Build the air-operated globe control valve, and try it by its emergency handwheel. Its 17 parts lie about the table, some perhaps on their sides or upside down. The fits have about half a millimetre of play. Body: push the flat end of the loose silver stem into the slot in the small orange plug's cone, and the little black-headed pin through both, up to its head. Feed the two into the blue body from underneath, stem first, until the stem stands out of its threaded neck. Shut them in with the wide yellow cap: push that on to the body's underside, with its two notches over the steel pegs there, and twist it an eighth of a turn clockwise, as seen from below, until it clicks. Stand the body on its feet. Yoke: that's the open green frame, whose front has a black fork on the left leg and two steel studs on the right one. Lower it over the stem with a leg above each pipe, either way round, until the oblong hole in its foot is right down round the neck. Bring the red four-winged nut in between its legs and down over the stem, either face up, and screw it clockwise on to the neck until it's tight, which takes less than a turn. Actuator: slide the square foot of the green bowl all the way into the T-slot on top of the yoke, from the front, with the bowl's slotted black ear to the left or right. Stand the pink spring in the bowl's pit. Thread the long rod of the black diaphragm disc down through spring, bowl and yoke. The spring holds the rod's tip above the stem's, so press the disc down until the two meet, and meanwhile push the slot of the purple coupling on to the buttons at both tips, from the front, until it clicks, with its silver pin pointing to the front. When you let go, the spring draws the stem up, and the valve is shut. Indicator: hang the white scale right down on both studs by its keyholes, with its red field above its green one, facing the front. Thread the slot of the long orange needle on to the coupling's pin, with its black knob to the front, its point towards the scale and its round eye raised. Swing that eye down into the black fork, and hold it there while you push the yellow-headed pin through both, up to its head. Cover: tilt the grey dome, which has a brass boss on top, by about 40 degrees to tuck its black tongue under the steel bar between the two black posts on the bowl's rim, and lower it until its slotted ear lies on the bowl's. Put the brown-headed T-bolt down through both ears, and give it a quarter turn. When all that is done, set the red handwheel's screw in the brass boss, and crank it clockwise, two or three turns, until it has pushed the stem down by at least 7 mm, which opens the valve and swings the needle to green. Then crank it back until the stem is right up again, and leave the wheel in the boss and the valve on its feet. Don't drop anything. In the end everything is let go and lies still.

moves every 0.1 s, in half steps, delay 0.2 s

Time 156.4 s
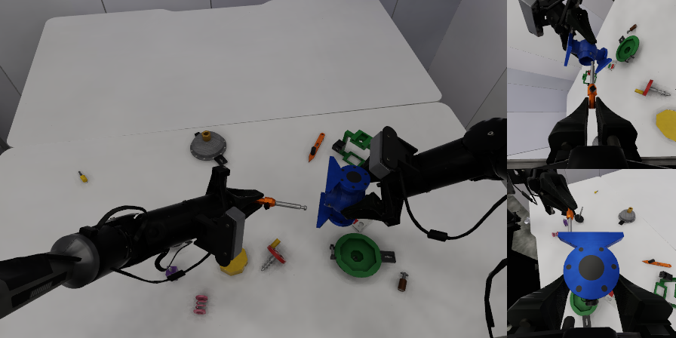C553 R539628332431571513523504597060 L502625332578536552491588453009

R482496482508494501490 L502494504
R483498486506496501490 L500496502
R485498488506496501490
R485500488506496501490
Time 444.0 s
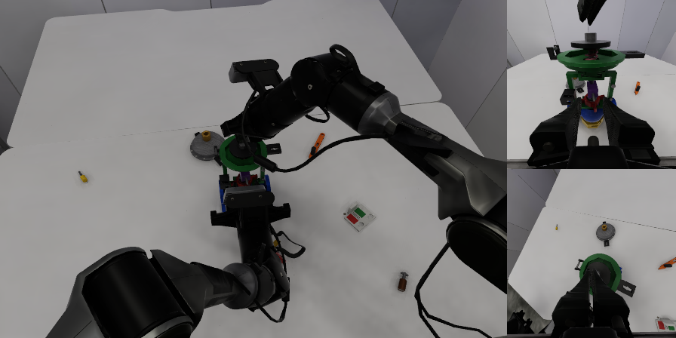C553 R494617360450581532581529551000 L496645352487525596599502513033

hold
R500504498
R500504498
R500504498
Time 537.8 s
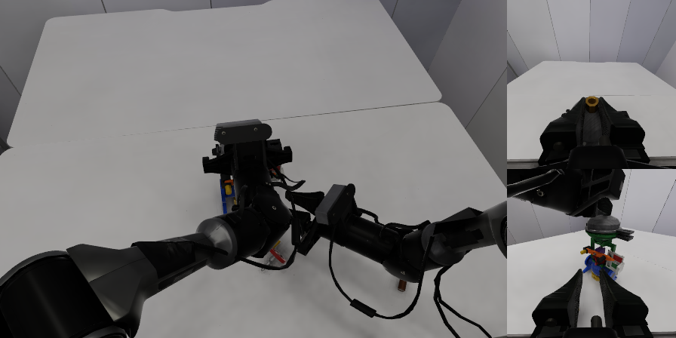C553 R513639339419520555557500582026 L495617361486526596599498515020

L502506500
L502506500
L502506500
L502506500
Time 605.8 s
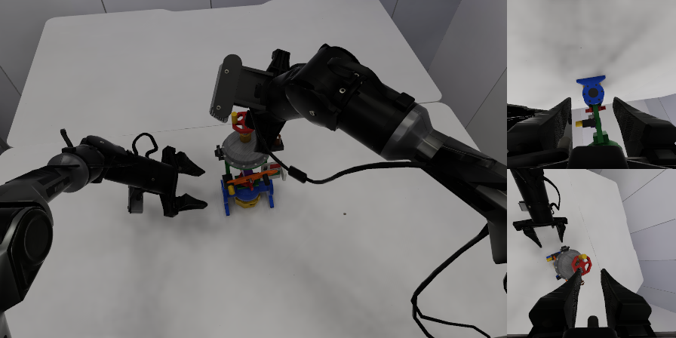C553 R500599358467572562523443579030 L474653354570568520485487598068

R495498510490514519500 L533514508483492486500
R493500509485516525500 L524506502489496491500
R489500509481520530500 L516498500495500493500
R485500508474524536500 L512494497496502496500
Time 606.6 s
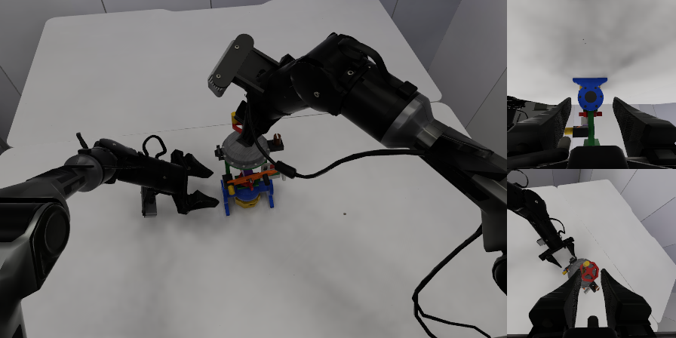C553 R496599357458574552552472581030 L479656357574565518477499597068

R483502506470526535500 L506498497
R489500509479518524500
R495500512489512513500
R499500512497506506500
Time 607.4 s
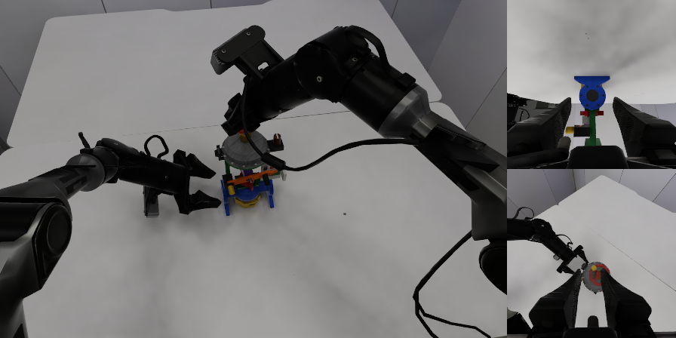C553 R493599356452575545566496575030 L480656356575564517478500598068

R499496508
R497496506
R498496504
R498496502
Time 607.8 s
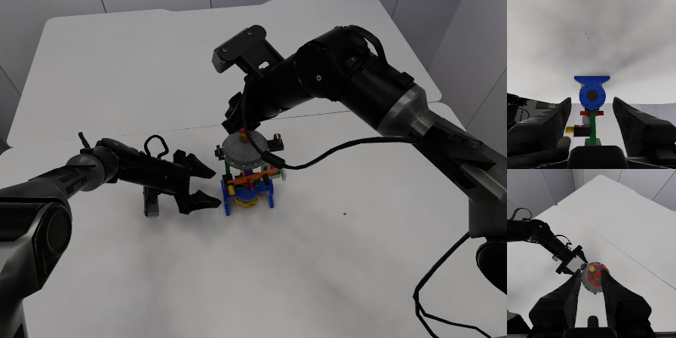C553 R494600357452575546567497575030 L480656356575564517478500598068

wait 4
L510508503
L517514506
L521518508
L519516512
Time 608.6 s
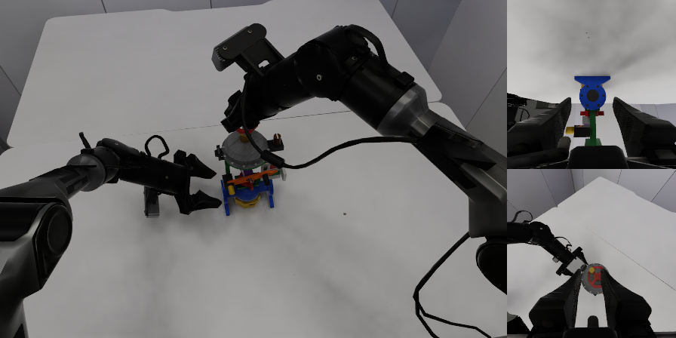C553 R493599357452574546567497574030 L481657356575564516479501598068

L515512514
L510510515502498500500
L510510515
L511512513
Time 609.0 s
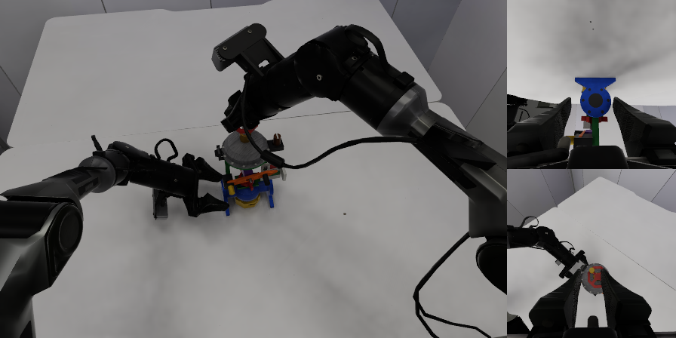C553 R493599357451574546567497574030 L484659356576564515480501598068

L509510511
L505506511
L501502512
L497500512
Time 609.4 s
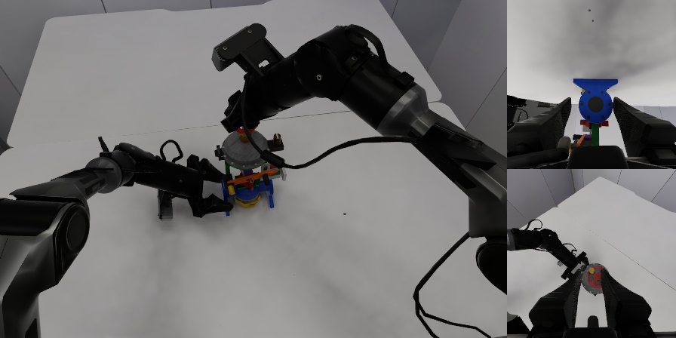C553 R493599357451574546567497574030 L486661356576563514480502598068

L497502510
L497502510
L497502510
L497502508
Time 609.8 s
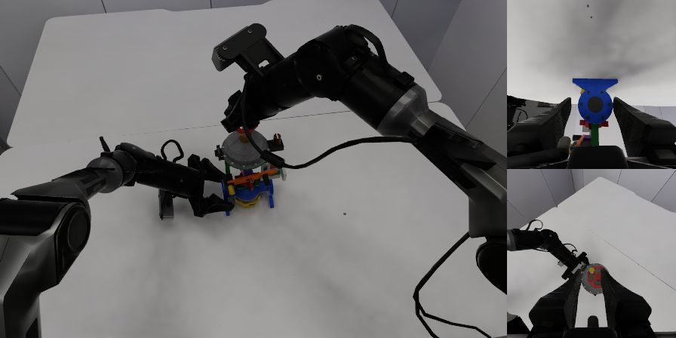C553 R493599357451574546567497574030 L487661357576563515480502598068

L498500504
hold
hold
hold
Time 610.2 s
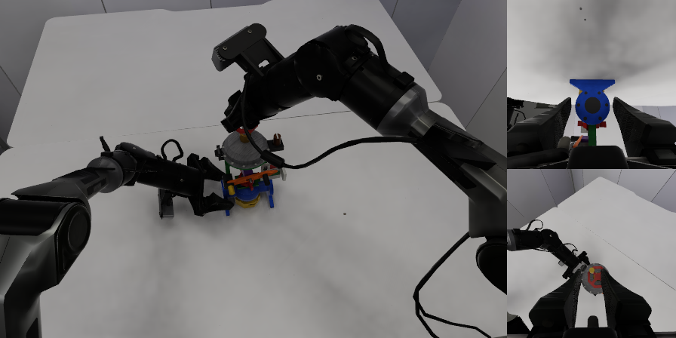C553 R493599357451574546567497574030 L486661358575564516479501598068

L500500500502500500460
L500500500502500500460
L500500500500502500460
L500500500500500500460
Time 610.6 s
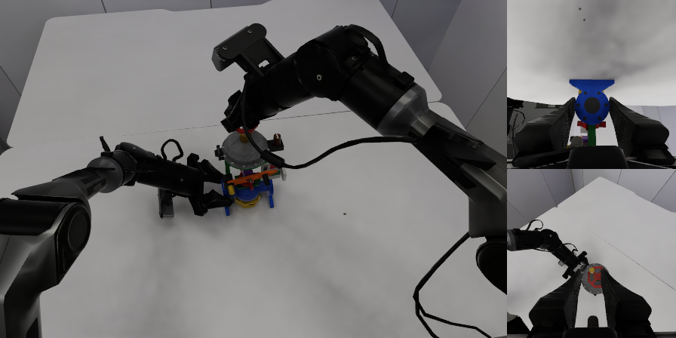C553 R493599357451574546567497574030 L486661358575564516479501598053

L500500500500500500460
L500500500500502500460
hold
hold
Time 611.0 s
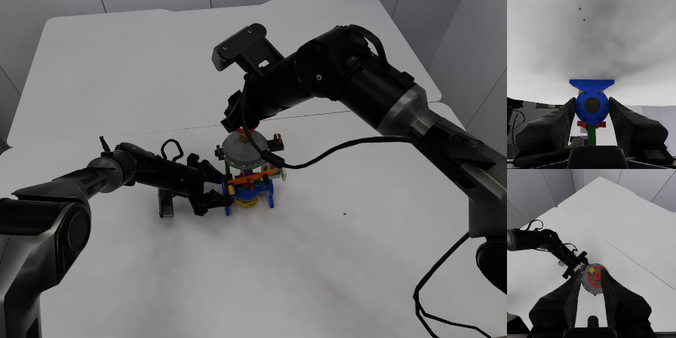C553 R493599357451574546567497574030 L486661358575564516479501598052

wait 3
L500502500
L500504498
L500506498
L500506498
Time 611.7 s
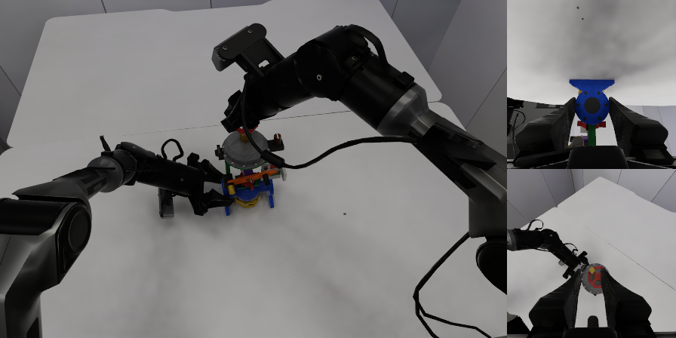C553 R493599357451574546567497574030 L486661358576564516479501598052

L500504498
L500506498
L500506498
L500504500
L500504500
L500504498
L500504498
L500504500
hold
R498510504
R495518508502500498500
R493524509
R493528507500500496500
R497528508501500494500
R497526508503500494500
R495524506503500494500
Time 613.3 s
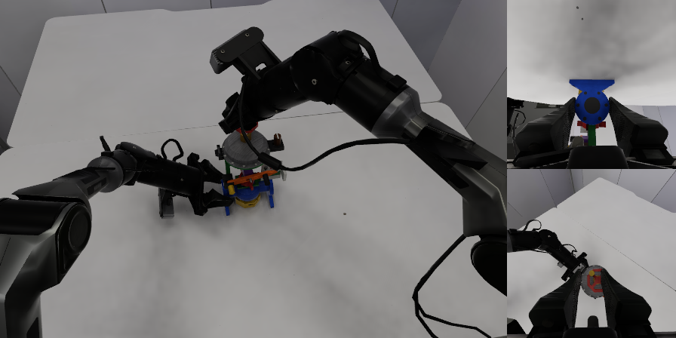C553 R492602359451574547567497574030 L486661358576563516479501598052

R496522504
R498518502
R500512500
R500510500
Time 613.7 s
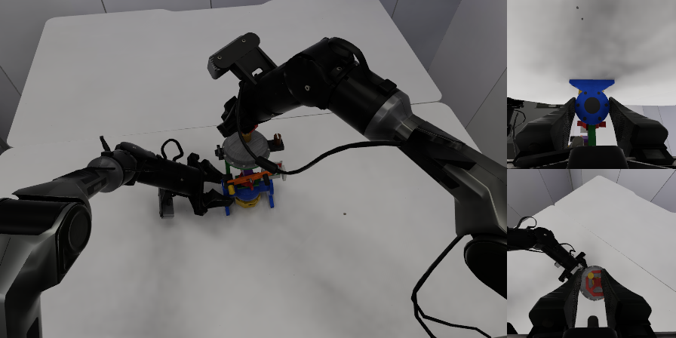C553 R492604360453574548567495574030 L486661358576563516479501598052

R500508500
R500510500
R500508498
R500506498
hold
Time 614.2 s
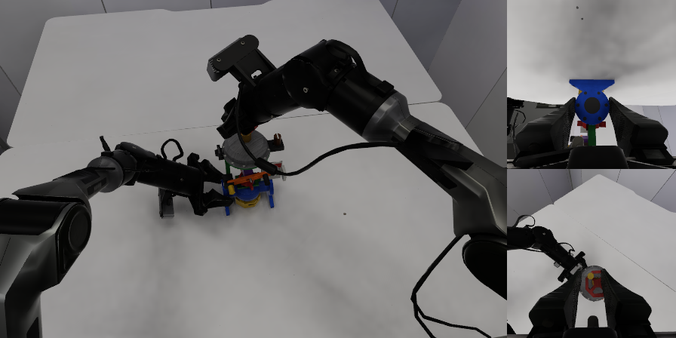C553 R492605360453574548567495574030 L486661358576563516479501598052

hold
hold
hold
R500498500500500500470
R500498500500500500470
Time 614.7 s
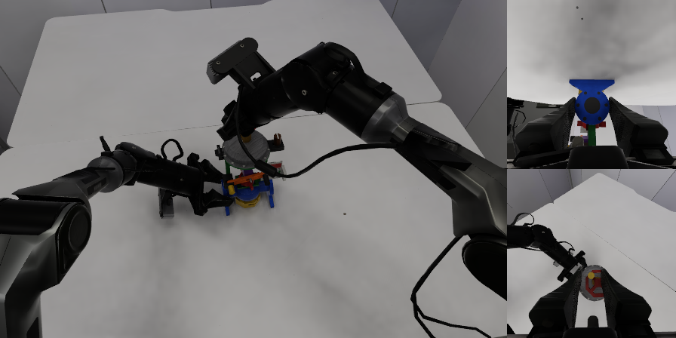C553 R492606360454575548567494574030 L486661358576563516479501598052

R500498500500500500485
R500498500500500500491
R500498500500500500492
R500498500500500500492
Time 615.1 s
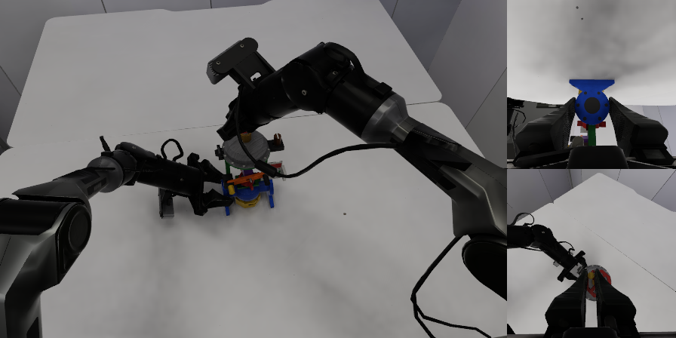C553 R492605360454575548567494574009 L486661358576563516479501598052

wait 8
R501500510494500501509
R500500522485500505500
R503500524487500505500
R510502523492500503500
R512502517
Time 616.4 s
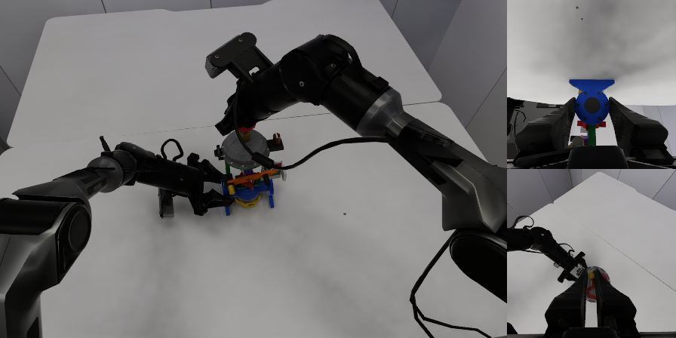C553 R492605362453576545567498574009 L486661358576563516479501598052

R512502515
R516502516
R521502514
R525502511
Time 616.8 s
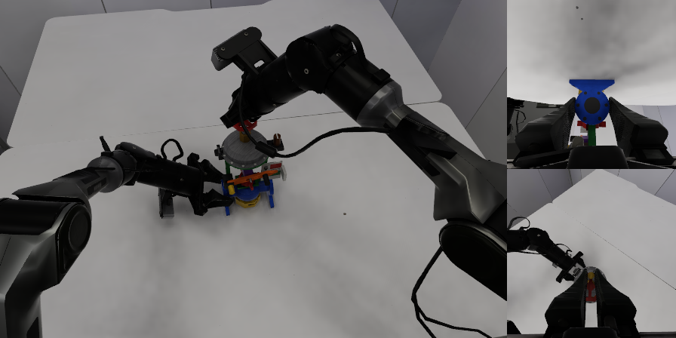C553 R493605364453577544567499574009 L486661358576563516479501598052

R527502507
R526498501
R524500499
R521500494
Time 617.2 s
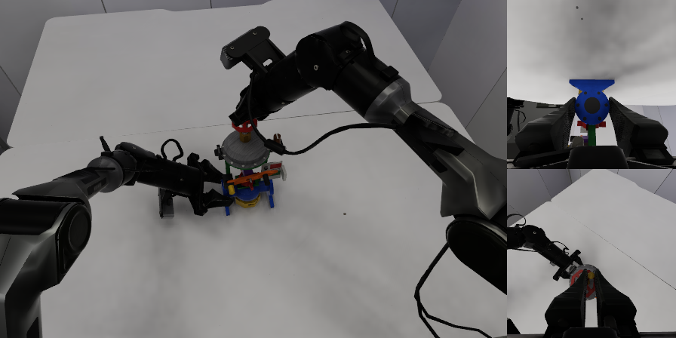C553 R496606365453577543567499574009 L486661358576563516479501598052

R521500492
R517500488
R516498486
R510498483
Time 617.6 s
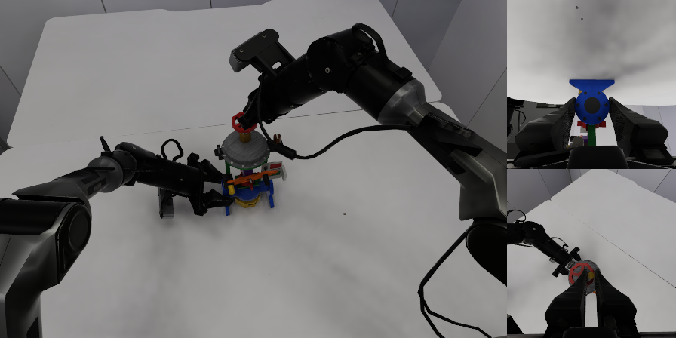C553 R499606364453577543567499574010 L486661358576563516479501598052

R508500483
R502498482
R498500480
R494500481
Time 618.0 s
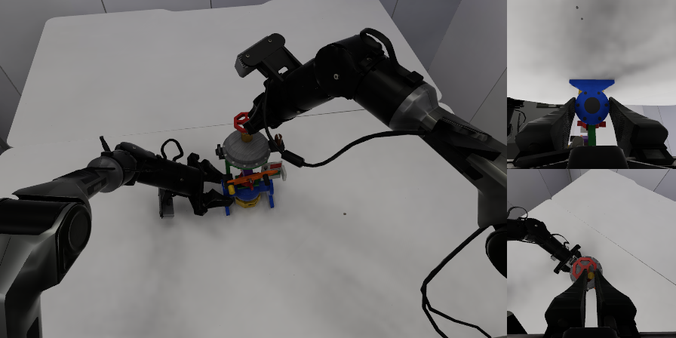C553 R501606361453577543567499574010 L486661358576563516479500598052

R490500483
R487498487
R487498489
R483498492
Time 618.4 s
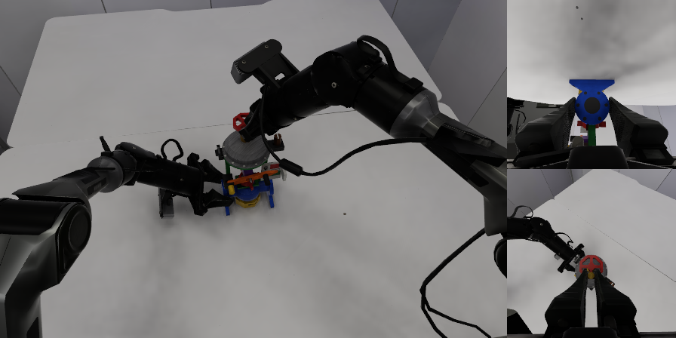C553 R499607358452577543567500574010 L486661358576563516479500598052

R481498494
R480498500
R477500504
R479502508
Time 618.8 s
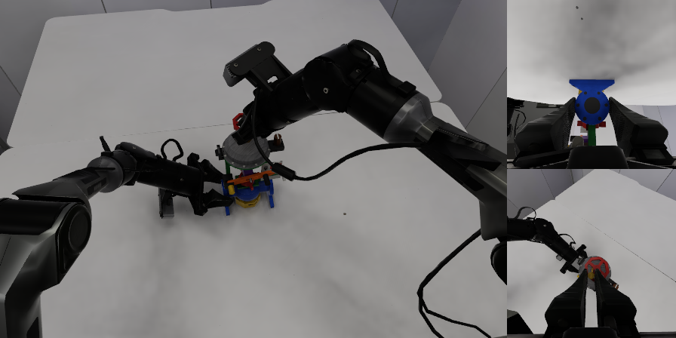C553 R496606357452576544567500574010 L486661358576563516479500598052

R483504510
R486504515
R486504519
R488506521
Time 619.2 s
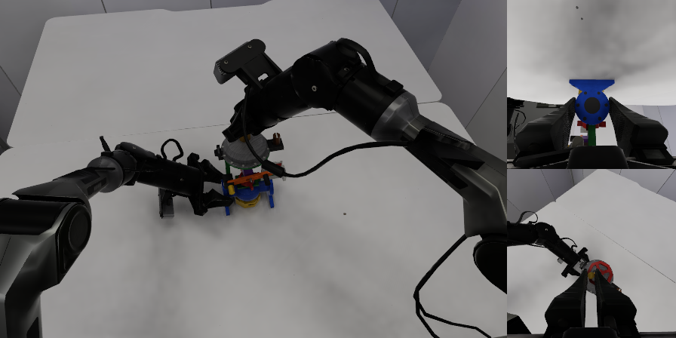C553 R493606358452576543567500574010 L486661358576563516479501598052

R492506523
R497506526
R501506526
R505508527
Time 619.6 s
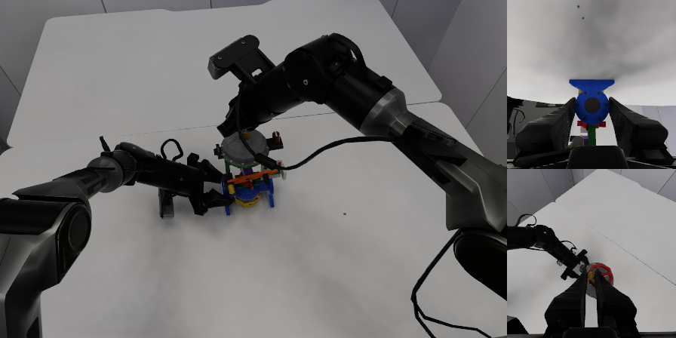C553 R492606360453577543567500574010 L486661358576563516478502598052

R511508529 L498504498504504502490
R517508532 L498504498506504503490
R523510533 L498504498506504503490
R529510533 L498504498506504503490
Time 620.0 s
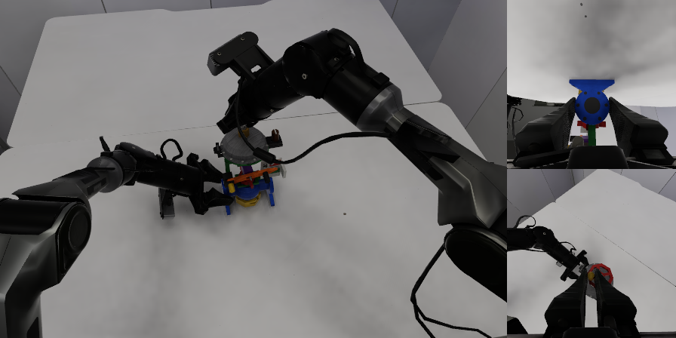C553 R491606361452577542566501575010 L487661358576563516477503597052

R533510532 L498504496504504502490
R537510530 L500502496504504502490
R543510531504506500500 L500502496
R547512531504506498500 L500502496
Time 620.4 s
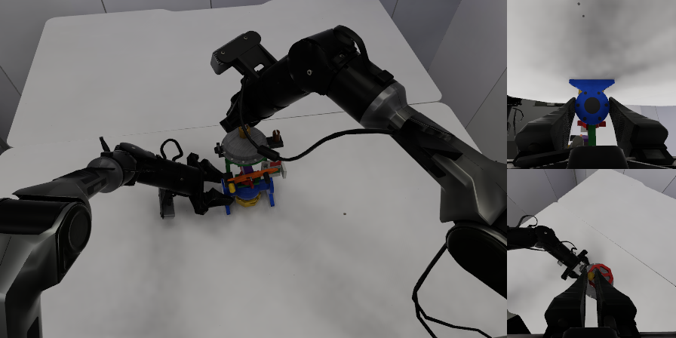C553 R492606361450577540565502576010 L487661358576562517478502597052

R549512531504506496500 L500500496
R547512529504506496500 L500500496
R548512525504506496500 L500500496
R548514521505506494500 L500500496
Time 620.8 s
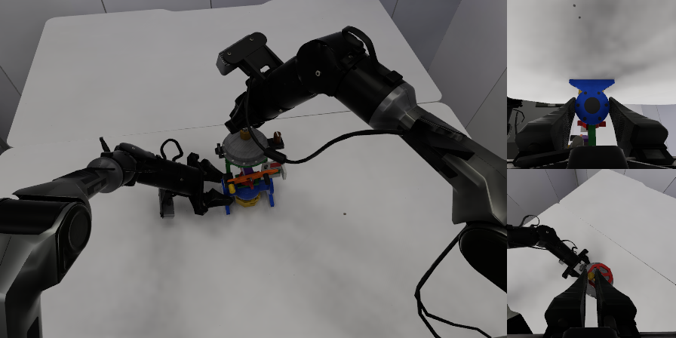C553 R494606360449576540565504576010 L486661359576562517478500598052

R546514521505506494500 L500500496
R542514522503506494500 L500500496
R540514524503506494500 L500500496
R537512526503506494500 L500500496
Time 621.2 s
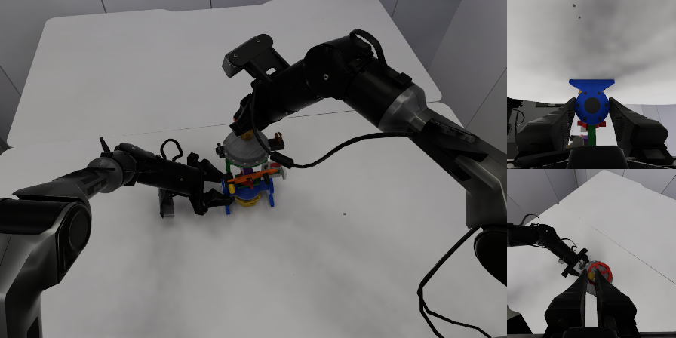C553 R495606359448575541565503576010 L486661359576562517478500598052

R537514526503506492500 L500500496
R536514526503506494500 L500500496
R536512526503506494500 L500500496
R526508523503504494500 L500500496
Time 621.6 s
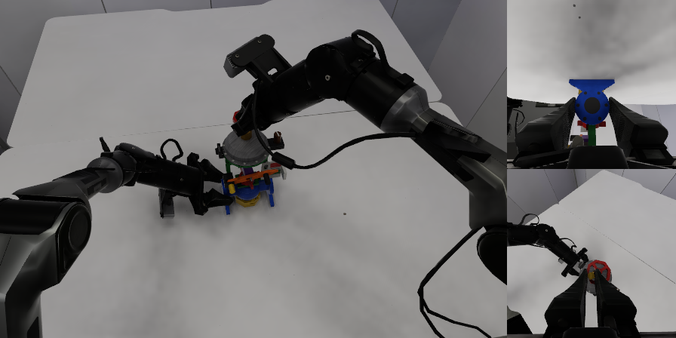C553 R496606360449576541565503576010 L486661359576562517478500598052

R526508523503504494500
R524508521503504494500
R522508520502502496500
R522508520502502496500 L500500496
R522508520505504494500
R522508520502504496500
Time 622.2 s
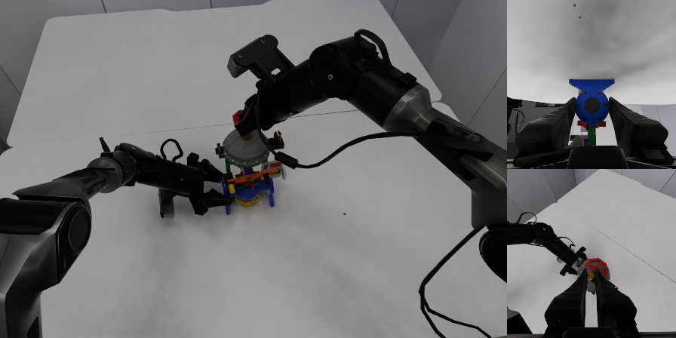C553 R497606360449576541566503575010 L487661359576562517478500598052

R520508520502504496500
R518508520
R512506515
R510506515
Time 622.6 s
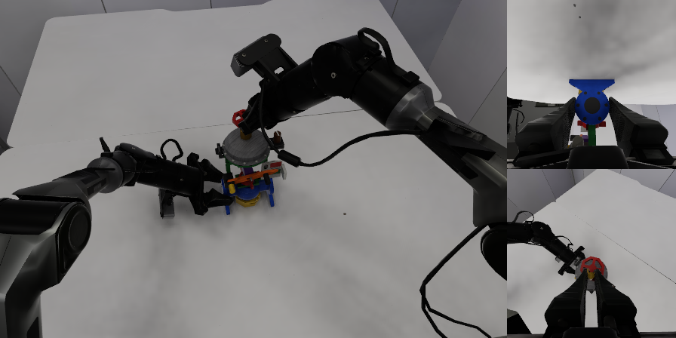C553 R499606361450576541566503575010 L487661359576562517478500598052

R510506515
R510506515
R509506509
R506504503
R504504498
R503504494
R499502490
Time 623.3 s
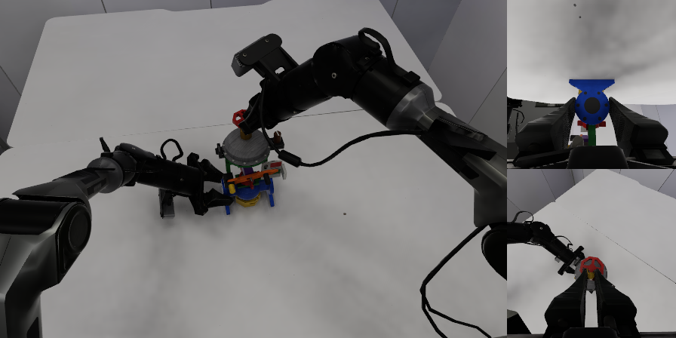C553 R499606361450576542566502575010 L487661359576562517478500598052

R496502483
R490502481
R486500476
R485500472
